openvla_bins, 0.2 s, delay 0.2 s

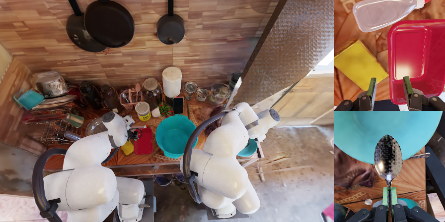R 414 165 1099, -26 43 87, -19 86 -48, 8. L -237 191 1164, 17 47 87, 98 -16 -10, 48. Camera 1210, -2 -49 -87

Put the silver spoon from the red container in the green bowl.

138 136 144 130 123 129 0 128 128 128 128 128 128 135
